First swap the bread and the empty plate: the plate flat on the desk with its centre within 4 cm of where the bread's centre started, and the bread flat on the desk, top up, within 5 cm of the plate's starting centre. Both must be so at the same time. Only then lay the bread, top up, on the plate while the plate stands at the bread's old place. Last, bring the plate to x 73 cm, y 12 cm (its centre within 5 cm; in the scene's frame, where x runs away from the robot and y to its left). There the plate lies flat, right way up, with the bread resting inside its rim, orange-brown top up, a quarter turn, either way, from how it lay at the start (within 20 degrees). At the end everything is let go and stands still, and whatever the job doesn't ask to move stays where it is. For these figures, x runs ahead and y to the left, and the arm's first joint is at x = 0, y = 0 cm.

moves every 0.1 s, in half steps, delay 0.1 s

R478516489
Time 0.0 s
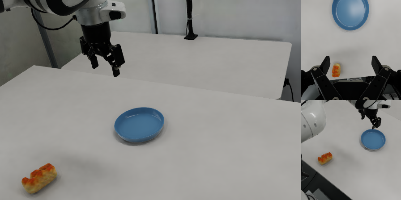C534 R454604445498600509579507439088e380551347

R453532478498502500500
R453530478
R441534469
R434536462501504496500
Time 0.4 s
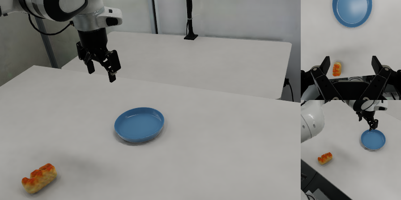C534 R449608444496600508579508439088e378551344

R426544454499506496500
R441534461501506496500
R439536459501504494500
R437540458501504494500
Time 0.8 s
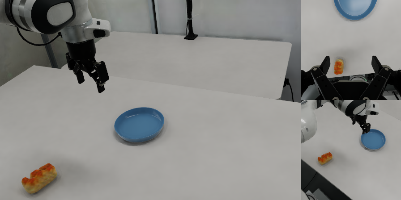C534 R440614440496600507578507437088e373550338

R428548454499506494500
R442536463499504496500
R441538461501504496500
R441538461501504494500
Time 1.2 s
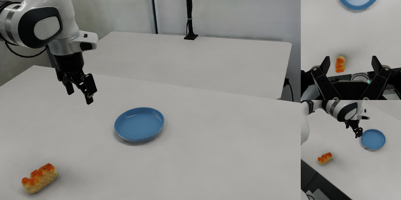C534 R431620436497600505577506436088e369549331

R433546458501506494500
R446534464501506494500
R443536462501504494500
R441538461501504494500
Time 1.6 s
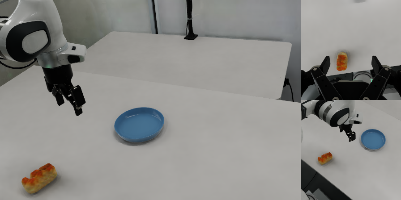C534 R422627431497600504576505435088e364549325

R433546458501506494500
R446536464501506494500
R444536464501504494500
R440538463501504496500
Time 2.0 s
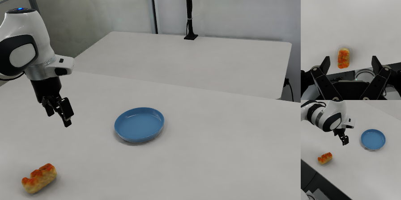C534 R413633427498600503575503434088e361550319

R433544459501506496500
R447534469503506496500
R443536468503506496500
R439540467505506497500
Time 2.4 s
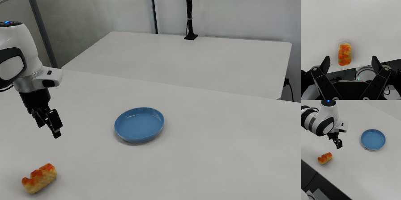C534 R405639422499600500575501433088e357552313

R430548465504506499500
R443538472504504499500
R446544473504506499500
R450550475504506499500
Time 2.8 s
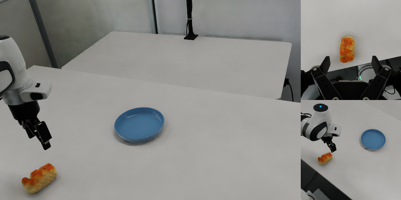C534 R396646418500600500574500433088e355554308

R450558475502506498500
R455552478502506498500
R467546483502506498500
R478540489504504499500
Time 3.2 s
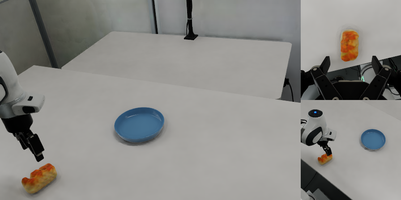C534 R390654414500600499573499432088e353555306

R485534493504504501500
R489530496504504501500
R488524498
R489522502
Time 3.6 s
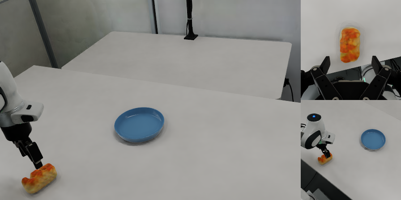C534 R388659413500600499572499431088e353555305

R489520502
R489520502
R489522502
R491518504
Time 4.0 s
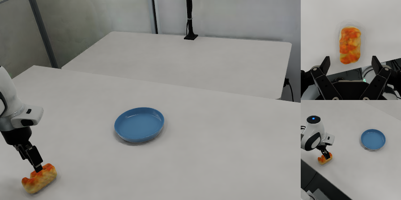C534 R387662412500600499572499431088e353555305

R491512504
R492506507
R492504507
R494502507
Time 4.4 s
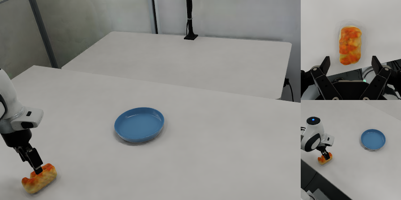C534 R387664412500600499572499431088e353555305

R494502507
R495502505
R498502502
hold
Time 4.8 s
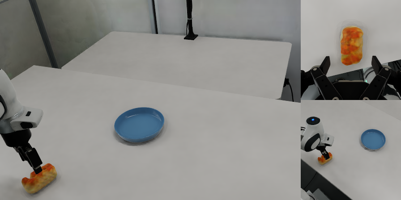C534 R386664413500600500572500430088e353555306

hold
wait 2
R502522500
R504542499
R504566499
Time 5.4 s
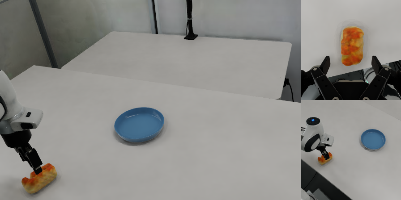C534 R386665413500600501571500430088e353554306

R503578496
R502570498
R502558498
R502534500498500500463
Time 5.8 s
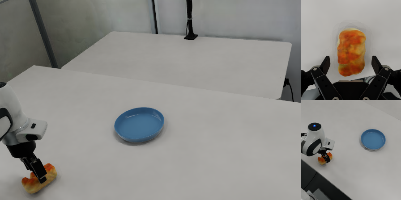C534 R386675412500600501571500430088e355553311

R502516502498500500463
R502504502498500500464
R504500503500500500480
R504498503500500500494
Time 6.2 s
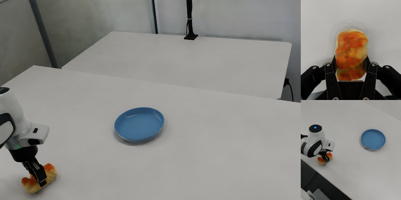C534 R386679412500600500571500430053e356552315

R504498501
R504498501
R504498501
R504498501
R504498501
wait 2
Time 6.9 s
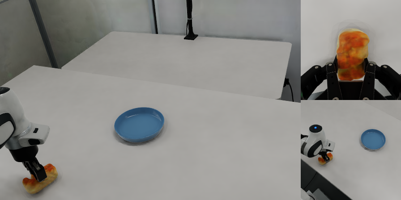C534 R386679412500600500571500430051e356552315

R500466502
R500432502
R498418498
R499416494
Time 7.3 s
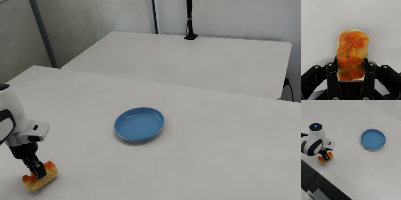C534 R387675413500600500571500430051e356552314

R500440490
R501464486
R499482485
R501490486
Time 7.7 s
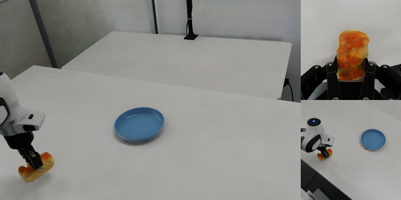C534 R387667414501600501571500430051e354554309

R501492486
R501492486
R500492490
R502492492
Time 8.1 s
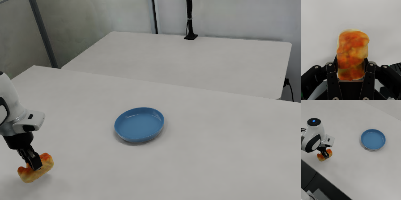C534 R386667413500600500571500429051e353554308

R501496496
hold
hold
hold
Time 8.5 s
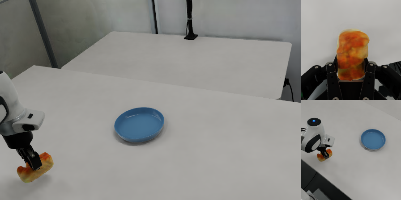C534 R387666412500600500571500430051e353554307

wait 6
R503502525500494500500
R506502548500490500500
R508502579500484500500
R513502605500480500500
R513504613500478500500
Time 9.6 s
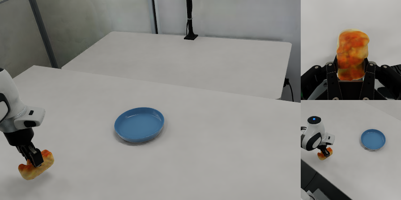C534 R387665417501600500575499434051e355553311

R514506619500478502500
R514508621500478502500
R513506625500478502500
R508506598502482502500
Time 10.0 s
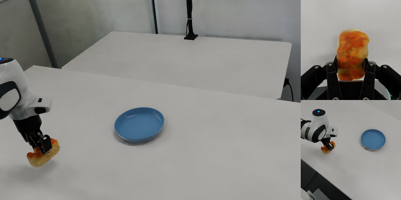C534 R389665430501600499582499442051e361550325

R506506599502482500500
R507506604502480500500
R507502614502478500500
R505502595502484500500
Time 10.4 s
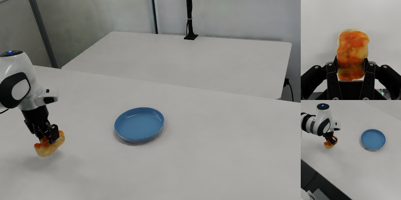C534 R391665442501600499587499450051e366549336

R504504597502484502500
R504504601502482502500
R505502611502478502500
R502502590500482502500
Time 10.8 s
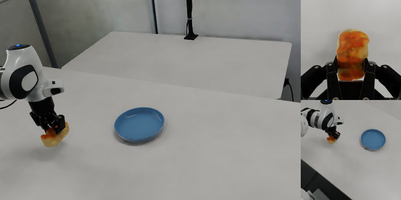C534 R393665454501600500590499457051e370551347

R501508592500482502500
R500512596498480502500
R501512602498480502500
R499510585500484502500
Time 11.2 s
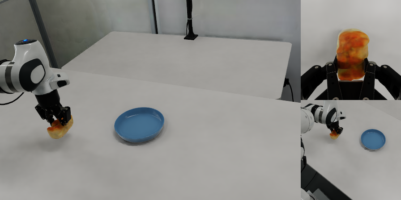C534 R394666465501600500594499466051e373553356

R497524573500486502500
R496532558500486502500
R494536550500486502500
R493534545500488502500
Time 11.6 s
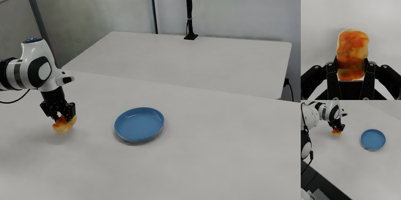C534 R395670473501600499596498472051e376557365

R493528543502490502500
R492518537504494503500
R491514533504496503500
R492514529505496503500
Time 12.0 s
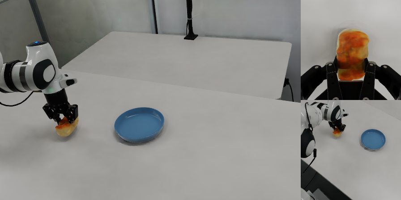C534 R395674476501600497597498476051e378559369

R490516527506498501500
R491518525506498501500
R491520523506498501500
R491516523
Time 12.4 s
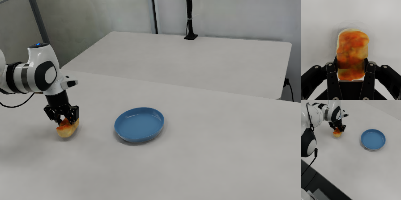C534 R395676476501600497597499477051e378560371

R491510523506498501530
R492506521506498501530
R492502521506498501529
R490500520506500501516
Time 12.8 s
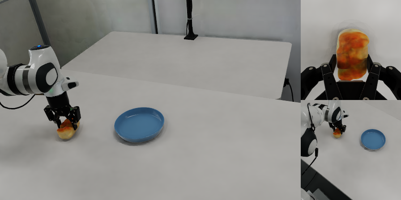C534 R396678477501600497597499477070e379560372

R490500520
R490502516
R494502511
R498502508
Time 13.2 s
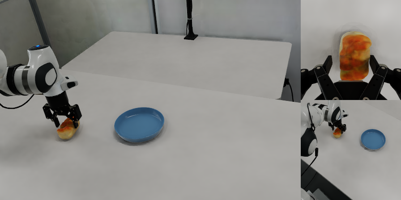C534 R394678478501600499597499478081e379561372

R501500504
R502500502
hold
hold
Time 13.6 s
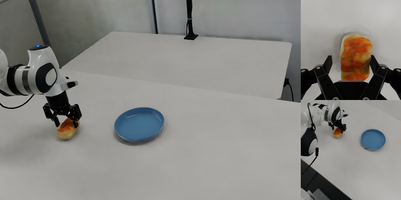C534 R394678479501600500597499478081e379561372

hold
hold
hold
hold
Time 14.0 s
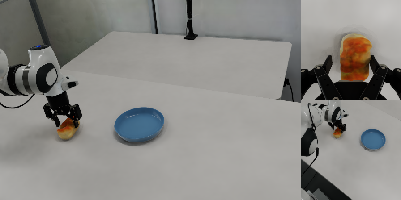C534 R395678479501600500597499477081e379561372

R498470500
R498440498
R520414490500490492500
R544394476497482483500
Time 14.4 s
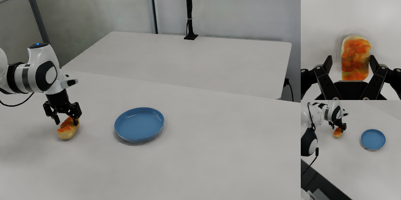C534 R395675481501600501597500477081e379560371

R569414465497476477460
R587440457496472473460
R591468454493472474460
R594488450493472474467
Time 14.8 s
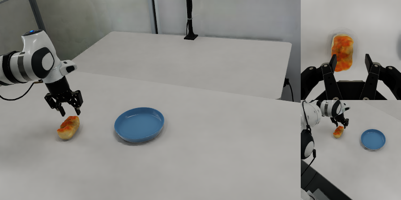C534 R404663480511599503598490486056e378558367

R595496448493472474482
R590496451495472474492
R591496454497470475500
R585496456499470475500
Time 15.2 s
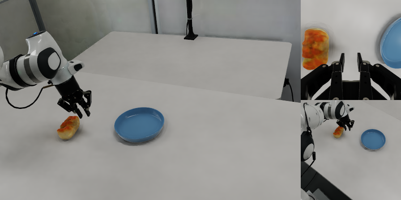C534 R418663476523597502597477497030e379557365

R578496459499472477500
R559496461500478482500
R546498467499480485500
R537500469499482485500
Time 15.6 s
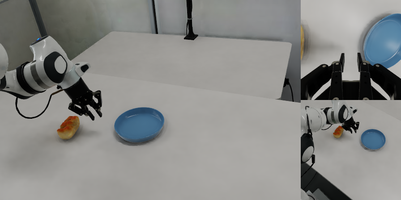C534 R430664473532595504594468507030e380557364

R532500472499482487500
R528500473498484489500
R526498475500486492500
R523498476500488492500
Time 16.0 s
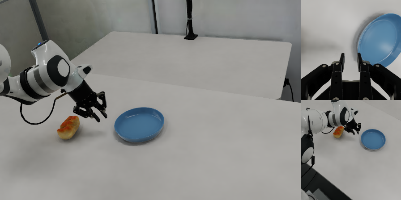C534 R434665471537593506592463512030e380556363

R521498478500488492500
R521498478500488492500
R519498479500488492500
R512496480499490494500
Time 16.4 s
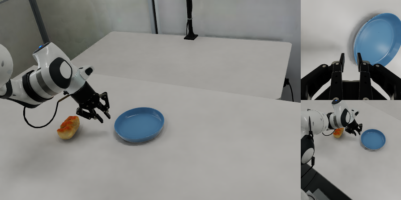C534 R438666471539592507591460514030e381556363

R508496481499492496500
R504494482498492498500
R502494482498492498500
R502494482498492498500
R502494482498492498500
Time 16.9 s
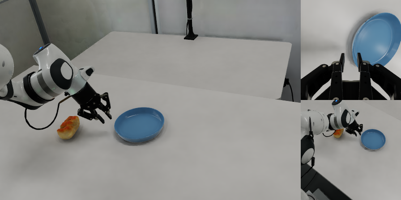C534 R439666470540591507590459516030e381556363

R501494484498494498500
R500494488
R497494493
R498498498
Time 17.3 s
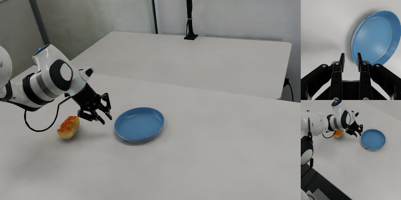C534 R439665468540591508589459518030e380556361

hold
hold
R499502504
R501502504
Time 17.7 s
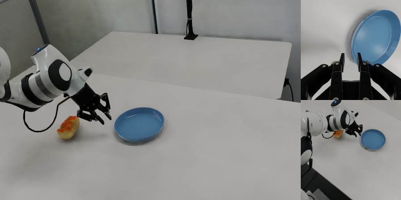C534 R439665468541591508589459519030e380555361

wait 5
R509520506
R519538508
R529560510
R532572511
R526558512
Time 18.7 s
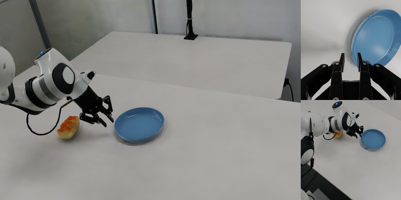C534 R441670468541591508589459520030e381557363

R522544513
R520532514
R516518513504504499470
R514510513504504499470
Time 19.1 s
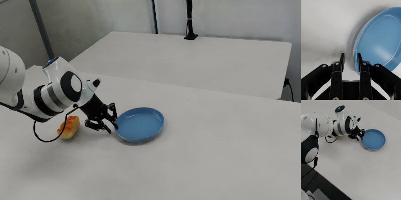C534 R443677468540591508589459520030e384559367

R510504510502504498472
R508500510502504498487
R506502509
R506502509
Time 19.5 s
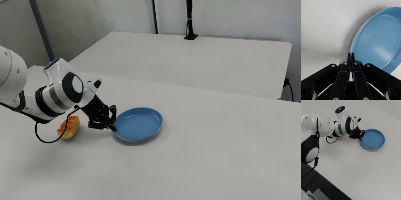C534 R444678468541591508589459520003e384559367

R505502507
R505502505
R502500502
R500500502
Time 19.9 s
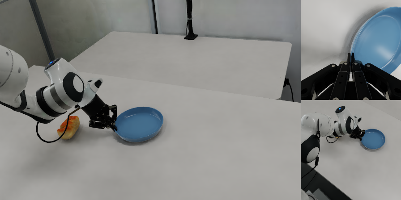C534 R445678469541591508589458518003e385560368

hold
R498480500
R498458498
R498448498
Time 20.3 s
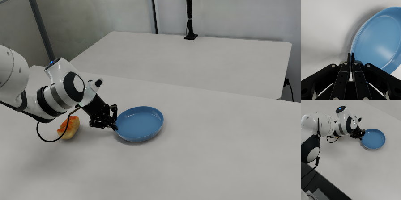C534 R445677470541591509589458518003e385560368

R498444491
R495454487
R492468482
R492480482495498503497
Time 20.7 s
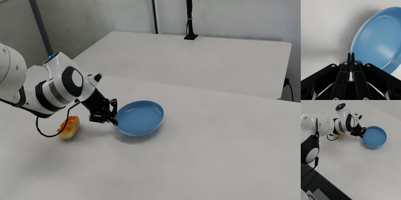C534 R446672472542590510589457517003e384559367

R492486482495498503497
R492488482495498503497
R492488482495498503497
R492488482
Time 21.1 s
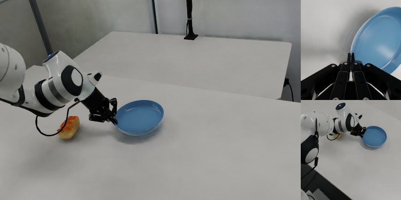C534 R446672472542590510589457517003e384559366

R493490486
R494494489
R494500491
R497502493
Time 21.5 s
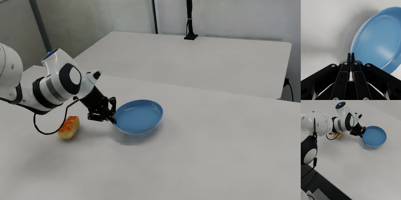C534 R445670470541591509589458518003e383558365

R498504498
hold
hold
R501500504
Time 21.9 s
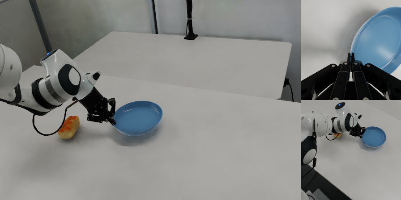C534 R445670469541591508589458518003e383557364

R501500504
R501500504
R501500504
R501500504
R501500504
R501500504
R481500492500506500497
R459500479500510500497
R434500464500516500497
R417498448498522500497
R417494440498522500497
R417490436498522498497
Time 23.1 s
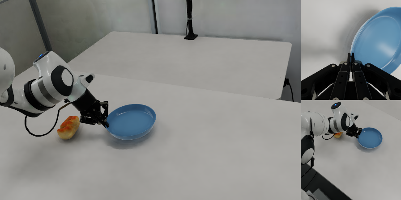C534 R436671467540591506590459512003e380556362

R418490432498524498497
R419492430498524498497
R415492429498524498497
R415494429498524498497
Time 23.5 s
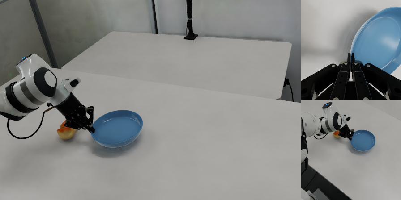C534 R424670459541591502591459503003e375553357

R415494429498526498497
R416492432498526498497
R416492432500526498497
R418492432500526498497
